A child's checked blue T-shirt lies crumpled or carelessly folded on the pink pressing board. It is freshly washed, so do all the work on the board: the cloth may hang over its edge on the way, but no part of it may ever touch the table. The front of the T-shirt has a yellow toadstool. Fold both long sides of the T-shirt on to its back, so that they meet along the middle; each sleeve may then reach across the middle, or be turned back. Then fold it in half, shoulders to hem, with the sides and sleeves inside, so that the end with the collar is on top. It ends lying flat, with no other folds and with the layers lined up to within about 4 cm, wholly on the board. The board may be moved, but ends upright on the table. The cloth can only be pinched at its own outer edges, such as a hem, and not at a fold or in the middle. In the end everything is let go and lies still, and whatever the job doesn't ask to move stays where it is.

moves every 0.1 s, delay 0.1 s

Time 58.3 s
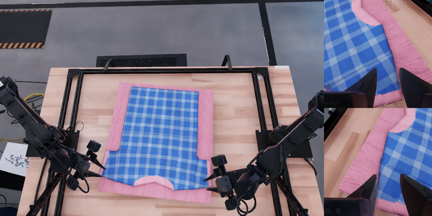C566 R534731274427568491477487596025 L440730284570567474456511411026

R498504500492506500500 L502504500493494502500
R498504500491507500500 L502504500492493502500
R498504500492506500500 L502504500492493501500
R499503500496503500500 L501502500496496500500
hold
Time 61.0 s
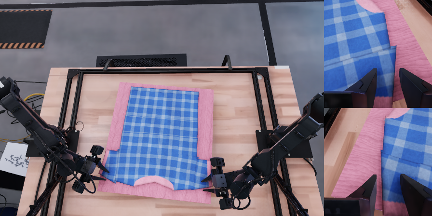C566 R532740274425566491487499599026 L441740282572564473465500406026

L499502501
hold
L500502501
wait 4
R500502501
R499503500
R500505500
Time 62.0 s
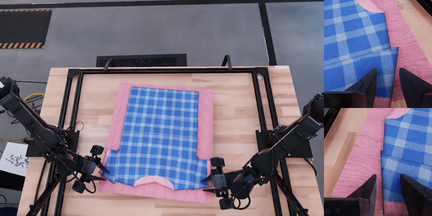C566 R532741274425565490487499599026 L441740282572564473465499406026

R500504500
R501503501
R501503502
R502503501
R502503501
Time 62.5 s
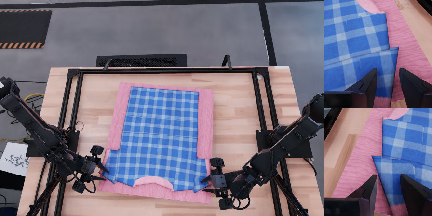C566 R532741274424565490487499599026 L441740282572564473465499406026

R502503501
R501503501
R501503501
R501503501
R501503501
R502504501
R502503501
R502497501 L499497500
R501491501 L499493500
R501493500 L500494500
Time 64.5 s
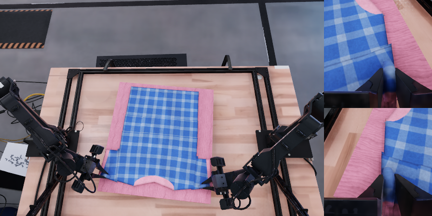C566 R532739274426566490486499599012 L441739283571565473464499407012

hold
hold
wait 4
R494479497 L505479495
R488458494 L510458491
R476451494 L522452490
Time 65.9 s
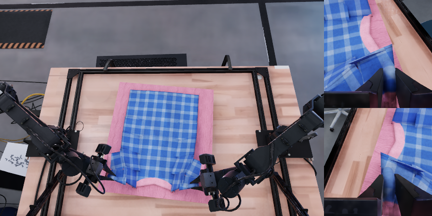C566 R519719272426566490486500599012 L453719278571565473465499406012

R487494501 L514493498
R489496501 L511495499
R489499501 L511499499
R487501501 L514500498
R485502501 L515501498
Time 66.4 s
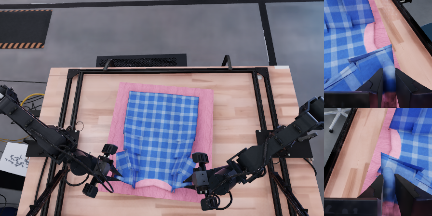C566 R512718273426567490486500599012 L460718277571565473465499406012

R485501502 L515500498
R488502501 L512501498
R489504501 L512502498
R487506501 L513505499
R487507501 L514506498
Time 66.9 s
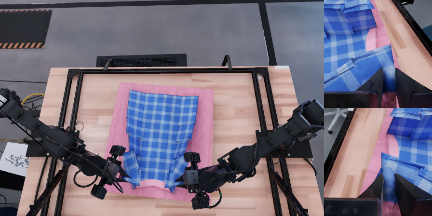C566 R506719274426567490486500599012 L467719277571566473465499406012

R487507501 L514507499
R489505500 L511505499
R490507500 L510507499
R490510501 L510509498
R490512501 L511510499
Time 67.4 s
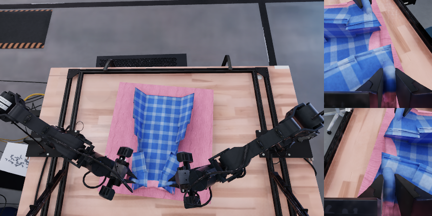C566 R501722274426567490487500599012 L472722276571566473465499406012

R490512501 L510511500
R492510501 L508510499
R493511500 L507511499
R494513500 L507512499
R494515501 L507513499
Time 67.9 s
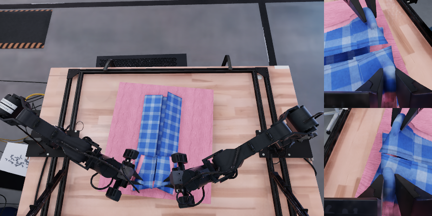C566 R496728275426567490486500599012 L477728276571566473465499406012

R494513501 L506513500
R495512501 L505512500
R497508501 L503507499
R499503500 L501503499
hold
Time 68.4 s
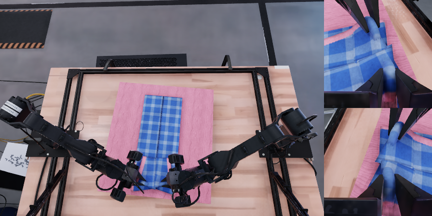C566 R494733275426567490487500599012 L478733275570566473465499406012

R500502500500500500515 L500500501500500500516
R500501500500500500515 L500500500500500500516
R500501501500500500513 L500501500500500500513
hold
hold
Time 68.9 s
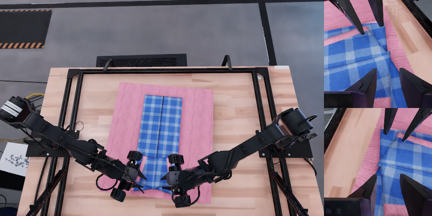C566 R494733275426567490486500599025 L478733275570566473465499406026

hold
hold
R503493497500505499500 L496493498500495501500
R506487495500511498500 L493485496500489501500
R506491494500513498500 L494489497500486502500
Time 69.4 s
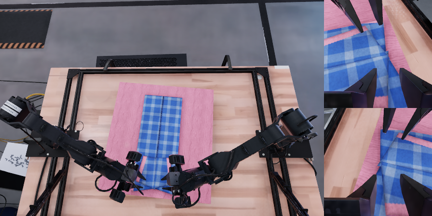C566 R496731274427568495493499600025 L477730274571566477470499404026

R503496496499512499500 L496497497500487502500
R502501497499511499500 L497501498500488501500
R502501497500509499500 L498500497500491501500
R502501497500509499500 L498500497500491501500
R501502497500509498500 L498501498501491501500
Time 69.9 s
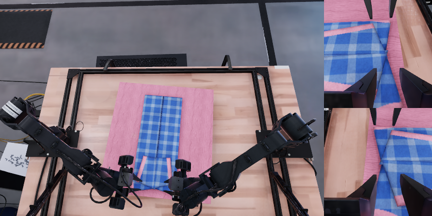C566 R497730272428569508510499599025 L475729273573568491488499401026

R501503497500510498500 L498501497501491501500
R502502497500509499500 L498501497500490501500
R502501498500507499500 L498500497499492501500
R501501498500507499500 L498501497500492501500
R502502497500509499500 L498500497500492501500
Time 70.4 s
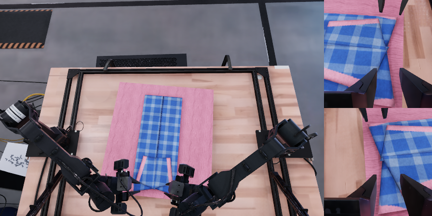C566 R497731271431571517523499597025 L474730271572569502502500400026

R503502496500510499500 L498500498500491501500
R502501497499510499500 L498501498500490501500
R501500498500507499500 L498501498500492501500
R500500500500503499500 L499500499500496500500
hold
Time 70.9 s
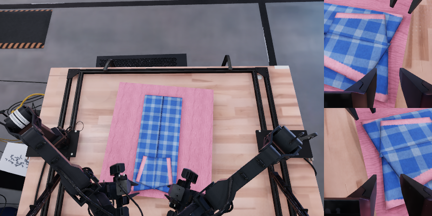C566 R498731269435572526537499593025 L473730270570570512516500401026

hold
hold
hold
R502504500 L498505500500501501500
R503508499500498500500 L497508500500502500500
R503509499500497501500 L497509501
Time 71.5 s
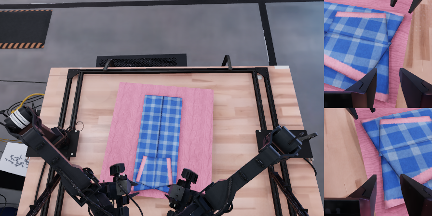C566 R499733269436572526537499593025 L472732270570571512516501401026

R502506499 L497508500500502500500
R502506500501498500500 L498507500
R503505500 L497507500500502500500
R502504500 L498503500
R501504500 L499504500
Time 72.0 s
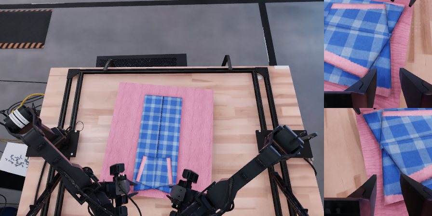C566 R500736269435572524533498594025 L471736271570570510513501401026

R501504500500499500500 L499504499500501500500
R501504501 L499505499
R501503500 L498505500
R501504500500499501500 L498505500500501500500
R501504500 L499505500
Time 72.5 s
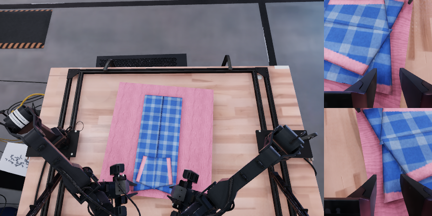C566 R501738269434571524532498595025 L470738271570570509512501401026

R501505500500499500500 L499504500
L499503500
R501502500 L500504500
R500504500 L500505501
R500505500 L500505500
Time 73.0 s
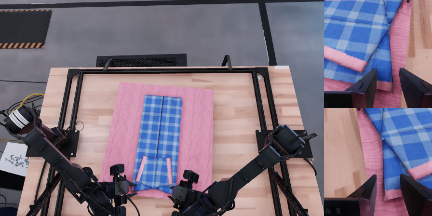C566 R501739269434571523531498595025 L470739270571570508511501401026

R500505499 L500505500
R500504500 L499504500
R501503500 L499504500
R501504500 L499504501
R501503501 L499504501
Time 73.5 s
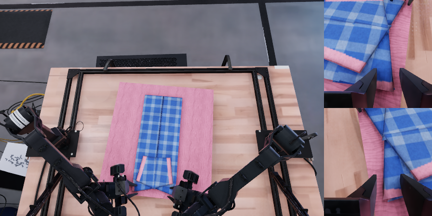C566 R501740269433570523531499595025 L471739271572569508512500401026

R501503501 L499503501
R501503501 L499503501
R501503501 L498503500
R501503501 L499504501
L499503500
L498503500
R500494500 L498495500
R501488499 L499487501
R500489499 L500490501
R499494500 L501495500
R499497500
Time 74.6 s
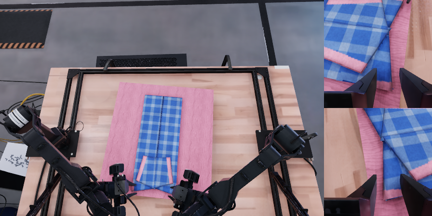C566 R501738269434572523531498595025 L470737270570570508511501401026

R499497500
R499497499500500501475 L500499499500501500474
R499497499500500501475 L500500500500501500474
R499498500500500500486 L500500500499500500486
R500498500500500500489 L500500500499500500490
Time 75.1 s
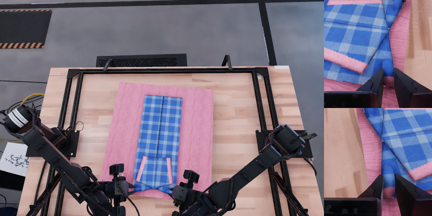C566 R501738269434571523531498595012 L470737270570570508510501401012

R500499500500500500489 L500499500500500500490
R500500499500500500489 L500500500500500500490
hold
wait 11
R497481508498498495490 L504481507499502505490
R495462515497496490490 L508461513499505511490
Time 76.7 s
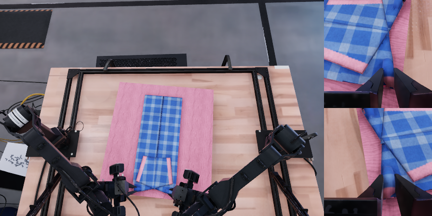C566 R501736269435573522530498595012 L471735271569572507510500401012

R496455528495495490490 L509455526497505512490
R499459534493495493490 L507458533495505509490
R501465541491496496490 L507465541492504505490
R504468543490496498490 L506468545490504504490
R503480532492497499490 L504479532492503502490
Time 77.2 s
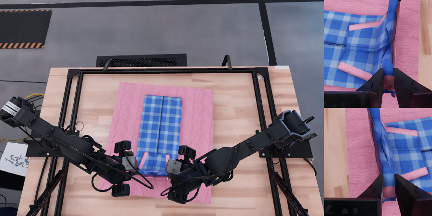C566 R500716286444582507524508597012 L475715288557582493502490401011

R502489518495498500490 L501486518495502501490
R502494511497499500490 L501493512
R502493513497499500490 L502492513497500501490
R502492512496499500490 L502492513497501501490
R502493512496499500490 L502492514497501500490
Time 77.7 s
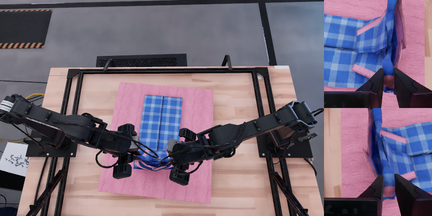C566 R501711295443582500522515596012 L476710296555582487501483401011

R501494510 L501492512497501500490
R502494510497499500490 L501494512497500501490
R502493511497499500490 L501493512497500501490
R502492512496499500490 L501493513497501500490
R501493512496499500490 L501493512496501500490
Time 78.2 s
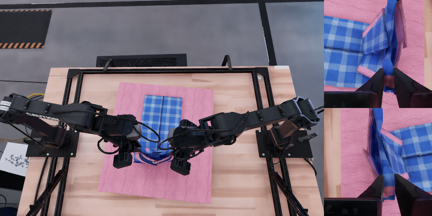C566 R502708300443582495521520596012 L476707301555582482500478402011

R501492512496499500490 L502493513496501501490
R501495508 L501494508
R501494509498500500490 L502495509498500500490
R501494510496499500490 L502494510497500500490
R502492513496499500490 L502492513496501500490
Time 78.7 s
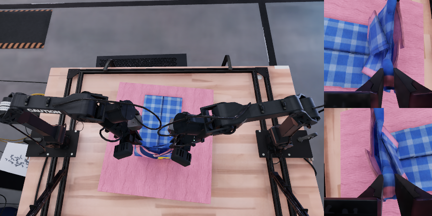C566 R502705305444582490520525595012 L477704307554581477500473404011

R502493511496499501490 L502492513496501500490
R501494510497499501490 L501494511497501501490
R501495511496499500490 L501495512497500501490
R501495512495499500490 L501495514496500501490
R502495514495499500490 L502495514495501500490
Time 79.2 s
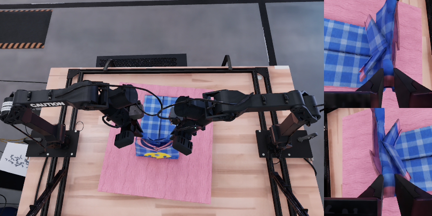C566 R503702311443581484519532593012 L478701313553580471499466406011

R501494513496499501490 L502495514495501500490
R501495511497500501490 L501496511497501500490
R501497510496500501490 L501498511497500500490
R502500513496499501490 L502501513496500501490
R502501514495499501490 L502501515495501501490
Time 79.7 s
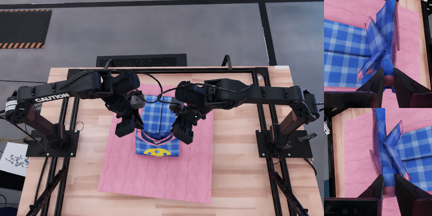C566 R503700317442579478518539590012 L479699319552578465498460409011

R501501514495499500490 L502501515495501500490
R501500510496499500490 L501500512496501500490
R501502510496499500490 L501502512496500500490
R501503512496499501490 L502503513496500500490
R501504515495500501490 L502504514495501501490
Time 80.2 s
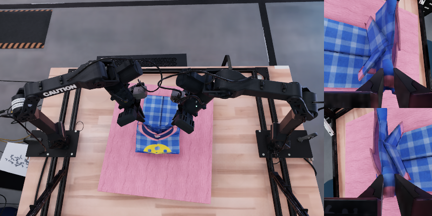C566 R504701324442576470517547587012 L479700327552574457498452413011

R502503514495499501490 L502503515495501501490
R501502512495499501490 L501503513496501500490
R502504512495499500490 L501503513496500500490
R502504513495500500490 L502503513495500500490
R501505514495500500490 L502503514495501500490
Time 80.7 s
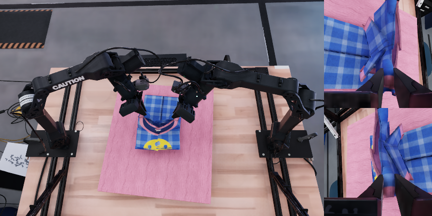C566 R505702330441572464515554583012 L480701332551571452497445416011

R501504514495499501490 L501503514495501500490
R501503511496499501490 L501503513496500501490
R501503511496499501490 L501504512496500500490
R502505512496499500490 L502505513496500500490
R501506513496499501490 L502505514496500500490
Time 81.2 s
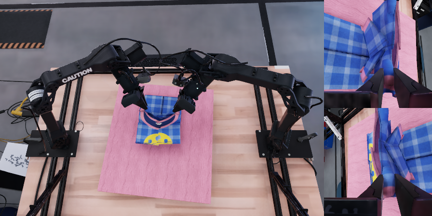C566 R505704337441569458514561578012 L481703339550567446497439421011

R501506513496500501490 L502506514496500500490
R501505511496500500490 L501505511496500499490
R501505511496499501490 L501505511496500499490
R501506512496499501490 L501506512496500500490
R501508513495499501490 L501507514496500500490
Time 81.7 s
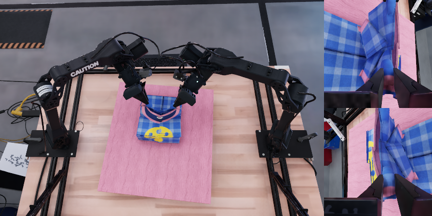C566 R506706343440565453513566574012 L481706345551563441497433426011

R502508512495500501490 L501507513497500500490
R501506510496500501490 L501507511497500499490
R501507511496500500490 L502507511497500499490
R501507512497499501490 L502507512496500500490
R501508512496499501490 L502508513496499500490
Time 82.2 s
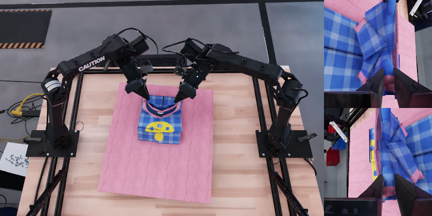C566 R507710348439560448512572569012 L482709351551559437497429430011

R501507512496499501490 L501508513496499499490
R501506510496499501490 L501507511
R501507510 L501507510498500500490
R501508511498500501490 L501508511498500500490
R501510511 L502509511498500499490
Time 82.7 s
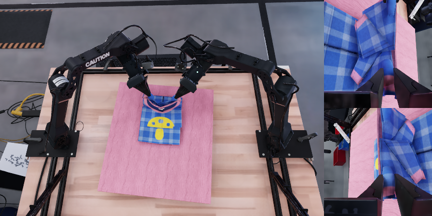C566 R507714355439556444510576564012 L483714357552555435497425434011

R501509511497499501490 L501510513498499499490
R501508510 L501509510
R501508508 L501509509499500499490
R500508508499500500490 L501509509
R500508508 L501509509499499500490
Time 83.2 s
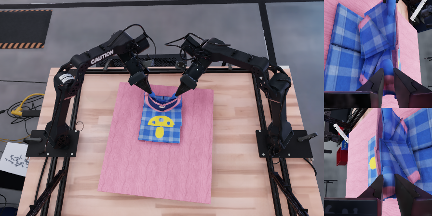C566 R508719359439554442509578562012 L483719362553553434496423436011

R501508508 L500509508
R501507506499500501490 L501507506499500500490
R501507506 L501507507
R500506505 L500506505
R500505504 L500506505
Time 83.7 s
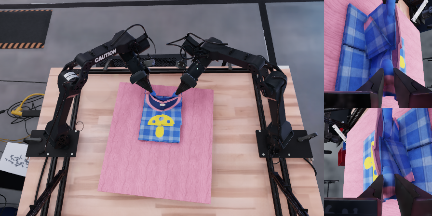C566 R509722362439552441509579561012 L484722365553552433497422437011

R500504503 L501506504
R500505503 L501506504
R500504502 L500505504
R500504502 L500505504499500500490
R500504502 L500505504
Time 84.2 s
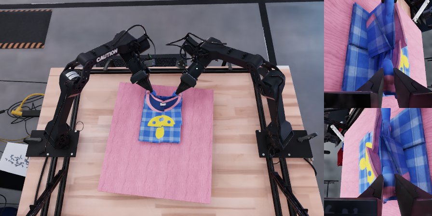C566 R509724364438552441509579561012 L484724366553551433496422438011

R500504502 L500505504
R500504501 L500505503
R500504502 L500505503
R500504502499499501490 L500505504
R500504502 L500505505
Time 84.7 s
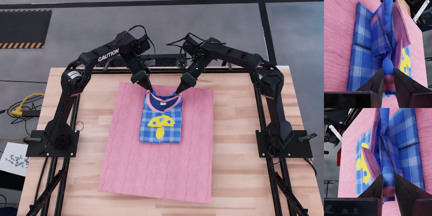C566 R509726366438552441509579561012 L484726367553551432496421438011

R500504501 L500505504
R500504501 L500505504
R500503500 L499505503
R500502499 L500503502
R499501498 L499503502
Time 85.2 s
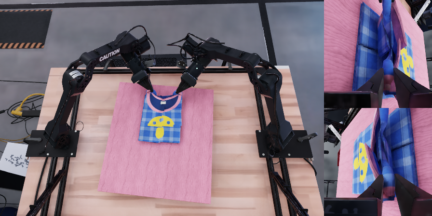C566 R509728367438552441508579561012 L484727369554550432496421439011

R499500498 L500502502
L499502501
L500502501
hold
hold
hold
